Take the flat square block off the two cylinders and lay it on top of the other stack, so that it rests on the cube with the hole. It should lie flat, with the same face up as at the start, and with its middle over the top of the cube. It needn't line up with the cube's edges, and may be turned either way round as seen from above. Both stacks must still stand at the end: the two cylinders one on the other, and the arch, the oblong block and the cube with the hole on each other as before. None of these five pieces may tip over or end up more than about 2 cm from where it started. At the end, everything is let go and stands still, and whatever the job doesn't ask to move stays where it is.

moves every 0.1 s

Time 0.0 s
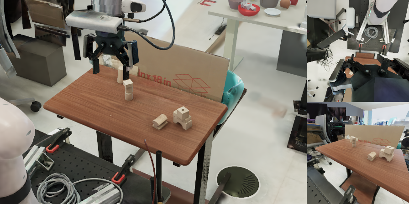C536 R473644469497598478410507543088e398555395

R501503507500501500476
R501505514501503500476
R502510528502506499479
R503515541503508499489
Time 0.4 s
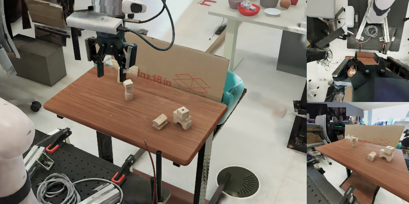C536 R473646472498598479411508545064e399554396

R503513538502507499500
R504513541502508500500
R505513545502509500500
R506514549503510499500
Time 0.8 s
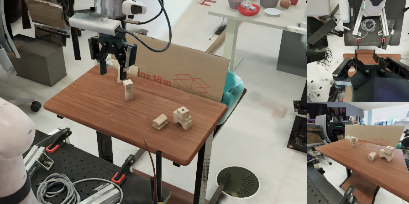C536 R473650481498598481414508550063e403552402

R506516552502511499500
R506518553502511499500
R506518552503511500500
R506518552503511500500
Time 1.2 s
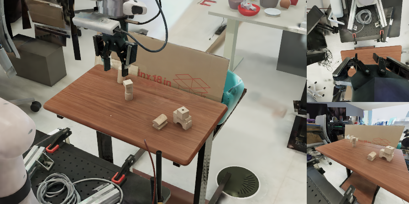C536 R474656496498599484420508559063e409551413

R506518552503511500500
R506518552503511500500
R505519553503511500500
R505520553503511500500
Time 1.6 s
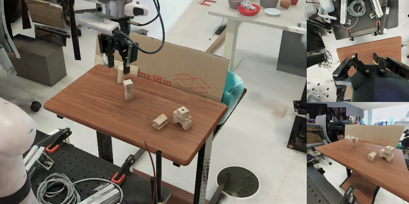C536 R475661509498599488426507567063e415551423

R505521552503511499500
R506522552503511499500
R505523552503511500500
R505522551503511500500
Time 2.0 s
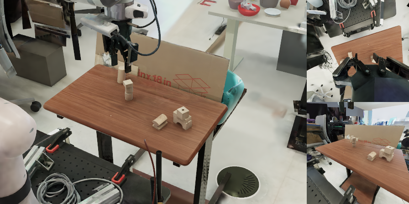C536 R475667520499599490431506572063e420553432

R505523551503511500500
R505524551504511500500
R505525550504511500500
R505527549504511500500
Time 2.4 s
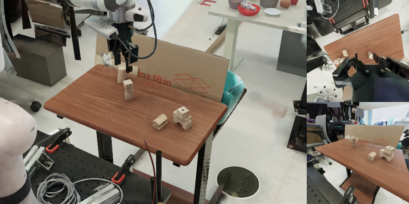C536 R476674533499600493438505579063e426557442

R505528549503511500500
R504528548503511500500
R504528544503510500500
R504526539503509500500
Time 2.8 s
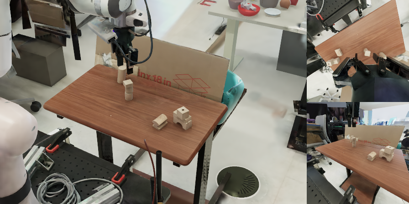C536 R477683544499600496446503584063e430562451

R504522533503508500500
R504516526502507500500
R504513522502506499500
R503510520502505499500
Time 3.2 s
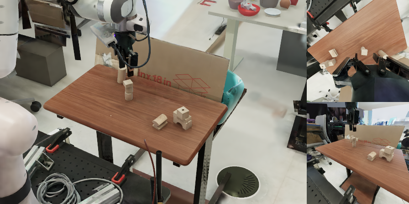C536 R477690551499600498451502587063e433566458

R503509517502505499500
R503508515501504499500
R503507513501504500500
R504506512501503499500
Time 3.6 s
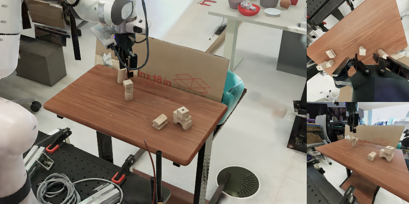C536 R477692554499600499454501589063e434568460

R504507512501503499500
R503506511501503499500
R503505510501503499500
R503504509
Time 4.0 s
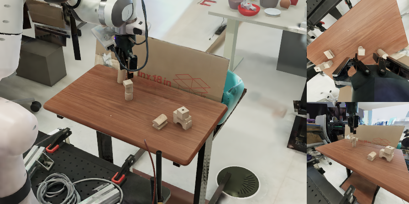C536 R477694555499600499455501589063e434569461

R503502508
R503501507
R504500506
R504499506
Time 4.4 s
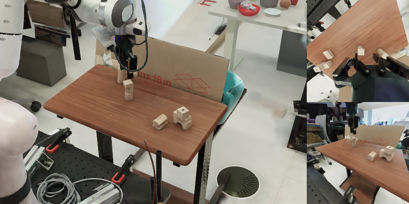C536 R477694556500600499456500590063e435570462

R503500505
R502500503
hold
hold
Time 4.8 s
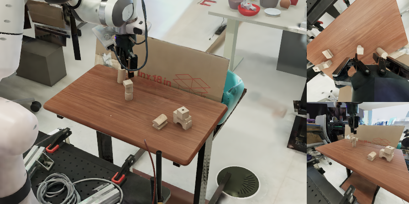C536 R477694557500600500456500590063e435570463

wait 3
R500501496
R500503492
R500506489500501500500
R500508486
